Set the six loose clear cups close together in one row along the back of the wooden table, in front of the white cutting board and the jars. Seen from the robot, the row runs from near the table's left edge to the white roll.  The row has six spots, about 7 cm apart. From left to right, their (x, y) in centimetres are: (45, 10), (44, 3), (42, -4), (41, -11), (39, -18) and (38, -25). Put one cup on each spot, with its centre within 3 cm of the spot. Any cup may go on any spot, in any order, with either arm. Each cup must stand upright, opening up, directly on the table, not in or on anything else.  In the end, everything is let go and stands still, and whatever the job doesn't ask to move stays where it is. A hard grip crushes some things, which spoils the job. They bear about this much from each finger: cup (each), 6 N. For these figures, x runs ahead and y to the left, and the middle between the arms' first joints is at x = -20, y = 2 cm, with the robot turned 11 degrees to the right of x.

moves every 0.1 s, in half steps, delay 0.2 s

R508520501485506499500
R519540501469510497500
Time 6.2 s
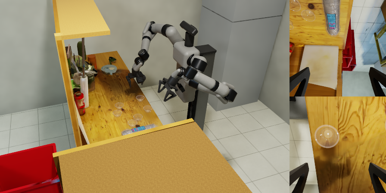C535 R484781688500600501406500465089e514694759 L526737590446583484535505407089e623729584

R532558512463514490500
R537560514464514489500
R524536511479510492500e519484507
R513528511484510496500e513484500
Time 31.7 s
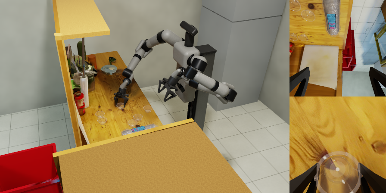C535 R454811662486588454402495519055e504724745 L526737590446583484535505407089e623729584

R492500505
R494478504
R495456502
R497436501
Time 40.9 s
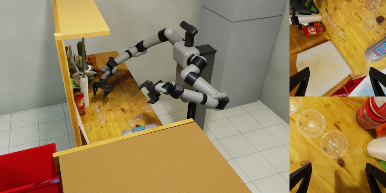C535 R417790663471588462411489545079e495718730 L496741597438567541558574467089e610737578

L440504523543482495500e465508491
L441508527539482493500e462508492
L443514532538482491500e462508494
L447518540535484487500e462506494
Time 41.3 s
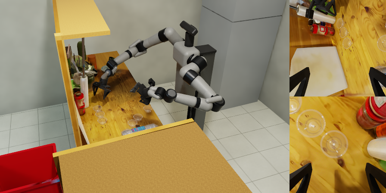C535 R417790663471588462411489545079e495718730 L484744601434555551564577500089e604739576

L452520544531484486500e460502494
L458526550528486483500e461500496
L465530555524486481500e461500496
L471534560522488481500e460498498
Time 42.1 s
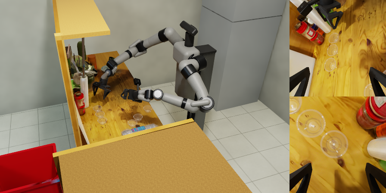C535 R417790663471588462411489545079e495718730 L471762624439552559579544543089e589739575

L518546566500496477500e466490500
L526546563496496477500e470488501
L533546559494498476500e470488501
L540542553491500479500e471486502
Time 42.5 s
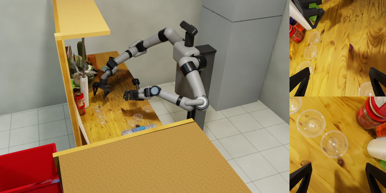C535 R417790663471588462411489545079e495718730 L476773639448562559585527546089e583738575

L545540546488500481500e476486502
L549540540487500482500e478486502
L551534536487502484500e478486502
L552532528484504486500e480484501
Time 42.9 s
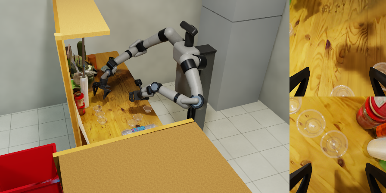C535 R417790663471588462411489545079e495718730 L485782648458572555588517545089e578736576

L550528521483504487500e482486502
L546524515485504488500e484488503
L541520511486504491500e487488501
L536518507488502493500e489488502
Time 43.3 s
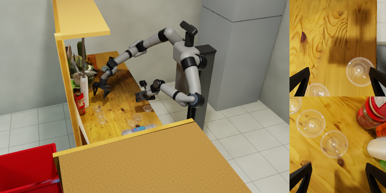C535 R417790663471588462411489545079e495718730 L497790654469582549591510541089e575733576

L531516503487502495500e491490501
L525512501491502497500e493492502
L517506500493502497500e496494500
L508504496e496496500
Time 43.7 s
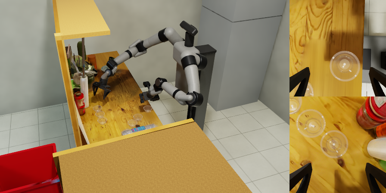C535 R417790663471588462411489545079e495718730 L505794656475587543592507538089e573731576

Le498498499
hold
hold
hold
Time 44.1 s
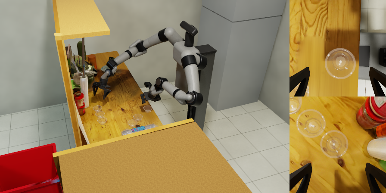C535 R417790663471588462411489545079e495718730 L507794656477588541592507538089e572732577

hold
L494526504
L490556509
L495572509
L502570511
L502556507e494516511
L500546504e493510508
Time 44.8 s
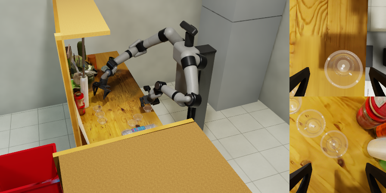C535 R417790663471588462411489545079e495718730 L505804656476588540592508537089e571735579

L502522505503500499467
L499504504502500501467
L500498504502500501480
L500500504
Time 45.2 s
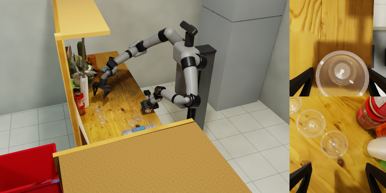C535 R417790663471588462411489545079e495718730 L505812656476589539592509537067e570737580

hold
hold
hold
hold
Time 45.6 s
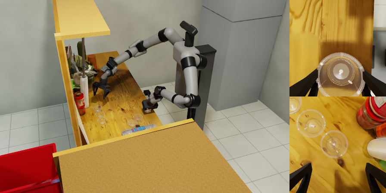C535 R417790663471588462411489545079e495718730 L505812657475588540592509537056e570737580

L500478500
L500456500
L501438498
L502440490
L497462490
L497488490e493484495
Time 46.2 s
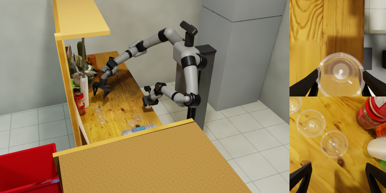C535 R417790663471588462411489545079e495718730 L506802659476588542593508537056e570734579

L502504490e494490498
L499504491
hold
L501502496
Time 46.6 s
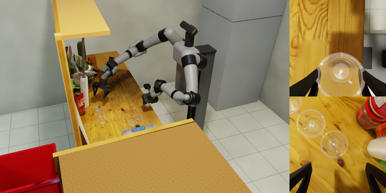C535 R417790663471588462411489545079e495718730 L505799658475588541592509537056e569732578

hold
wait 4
L485490477501490498500
L468482454500482500500
L461480445497480503500
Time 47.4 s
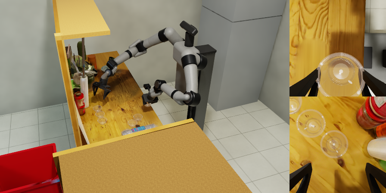C535 R417790663471588462411489545079e495718730 L505800657476588541592508538056e569731578

L468482450497480501500
L465484446500476500500e502482490
L457484437497474501500e499480491
L454488434497474501500
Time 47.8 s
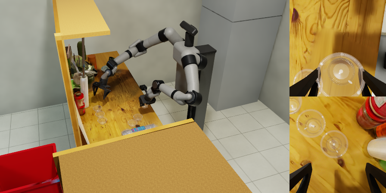C535 R417790663471588462411489545079e495718730 L498796648471588537586508550056e571729576

L448488434497474503500
L458498435497474501500
L464506437499474497500
L462504437501474498500e496500499
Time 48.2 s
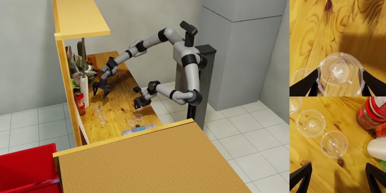C535 R417790663471588462411489545079e495718730 L489793635463588531576510564056e571727575

L459502438498474499500e492500499
L457498443499476502500
L448490440499476504500
L455498438499476502500
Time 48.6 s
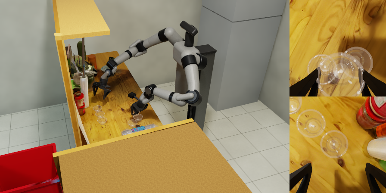C535 R417790663471588462411489545079e495718730 L481794621459588523562509578056e570728575

L458502442500476500500
L459502444500474500500
L459500444500474500500
L458500446500476500500
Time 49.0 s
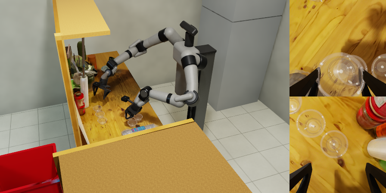C535 R417790663471588462411489545079e495718730 L473794610455588515550510586056e568730575

L460502442500474500500
L459500444500474500500
L456498445500476500500
L458500446500476500500
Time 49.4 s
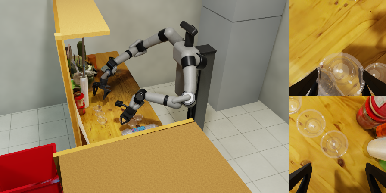C535 R417790663471588462411489545079e495718730 L465794597453588507533510594056e564733578

L455494443497476501500
L452494439497476501500
L453500442499474502500e459516530
L454502440499474502500e458516531
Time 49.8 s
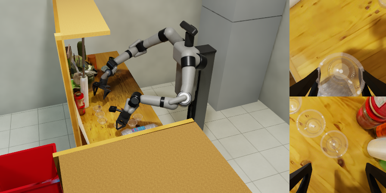C535 R417790663471588462411489545079e495718730 L458795586454589499517510598056e558735581

L460520453499478502500
L466536460500482500500
L466536466502484501500
L475532476500488500500
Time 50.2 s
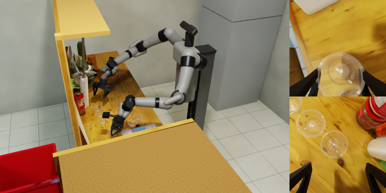C535 R417790663471588462411489545079e495718730 L450798573454588489500512599056e550736587

L476522491499494504500
L484524503
L492524499
L495514496
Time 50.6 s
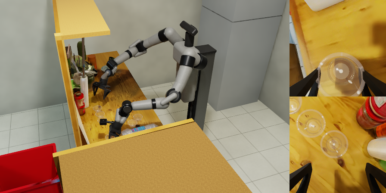C535 R417790663471588462411489545079e495718730 L446805569455588486492512599056e544736592

L494508498
L491506501
L494508500
L496510500
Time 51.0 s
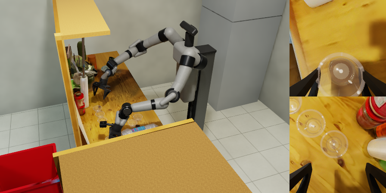C535 R417790663471588462411489545079e495718730 L446809569455588486492512599056e542737593

L496508500
L497508503
L497506501
L497506501
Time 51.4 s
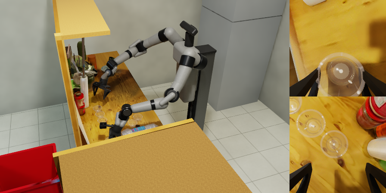C535 R417790663471588462411489545079e495718730 L446811568455588486492512599056e541737594

L497504501502498501524
L497500501502498501524
L497500501500500500515
hold
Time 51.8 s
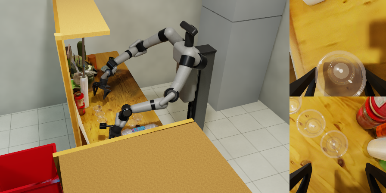C535 R417790663471588462411489545079e495718730 L446812568455588486492511599071e541737595

hold
hold
hold
hold
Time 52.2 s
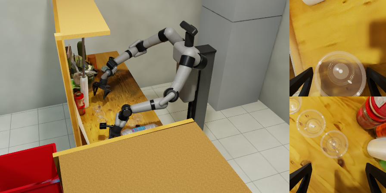C535 R417790663471588462411489545079e495718730 L446812568455588486492512599079e541737595

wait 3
L498486499
L496472499
L500456500
L501442496
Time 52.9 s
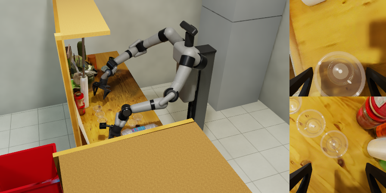C535 R417790663471588462411489545079e495718730 L445811569455588486492511599079e541737594

L517454511499514502507
L530470528500530500507
L544492538500536496505
L552510538500536494500
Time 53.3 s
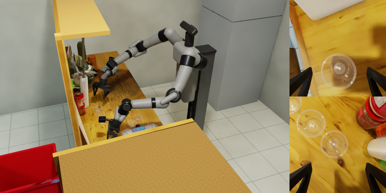C535 R417790663471588462411489545079e495718730 L444799571451587489499511599083e545735590

L547508539501536496500
L540502541501538498500
L540502541501538498500
L539502538498538499500
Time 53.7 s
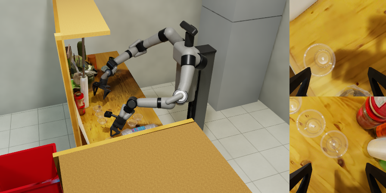C535 R417790663471588462411489545079e495718730 L452800580453588503525510596085e554732582

L534496534497538501500
L537496537498538499500
L538498540498538499500
L537498539500538500500
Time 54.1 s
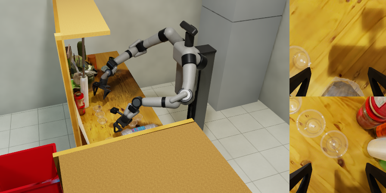C535 R417790663471588462411489545079e495718730 L460800590456588516550509586085e561728577

L537500539500538500500
L537502539498538499500
L538502542499538497500
L537500544501538498500
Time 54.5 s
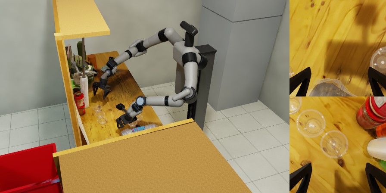C535 R417790663471588462411489545079e495718730 L467800600463588529574509567085e565723575

L523498524500522500500
L522502521500520500500
L525504524500524500500
L527504529501526498500
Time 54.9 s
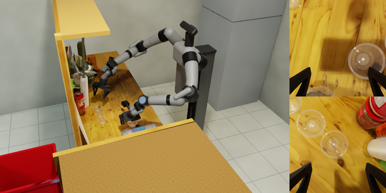C535 R417790663471588462411489545079e495718730 L471800606469588536585509552085e566720574

L516502514500514500500
L511500511500510500500
L514502514498512499500
L517502517498514499500
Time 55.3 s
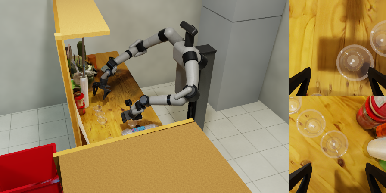C535 R417790663471588462411489545079e495718730 L474800610474588540591508541085e567719573

L514502514500512500500
L512502509500510500500
L512502509501508498500
L514502509501508498500
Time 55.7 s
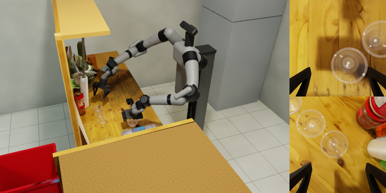C535 R417790663471588462411489545079e495718730 L476800613477588541593508535085e567719573

L512502509500508500500
L511502506
L507502503
L506502502
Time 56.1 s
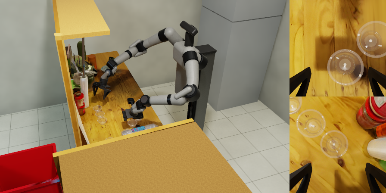C535 R417790663471588462411489545079e495718730 L477801614479588543595508530085e567719573

L504502501
L504502501
L506502502
L504502500
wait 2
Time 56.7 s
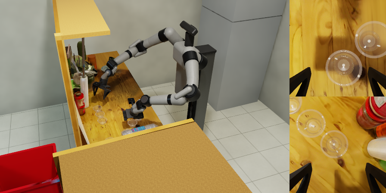C535 R417790663471588462411489545079e495718730 L478801614479588543595508530085e567719573

hold
L502526505
L505554510
L504564512
L506558513
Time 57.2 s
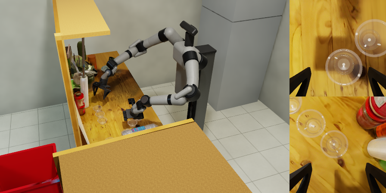C535 R417790663471588462411489545079e495718730 L478803614479588542595509529085e567719574

L499528508502500501471
L497510503502500501471
L495500502499500502482
L495500502
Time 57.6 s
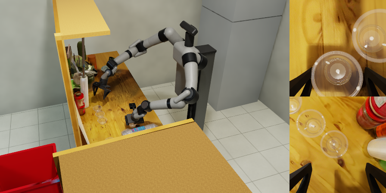C535 R417790663471588462411489545079e495718730 L480812616481588543596507528066e566725575

L496500500
L496500500
hold
L496478499
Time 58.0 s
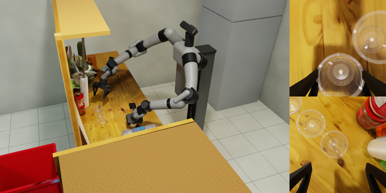C535 R417790663471588462411489545079e495718730 L480812616481588543596507528056e566724575

L498456499
L498436499
L501434496
L506462496
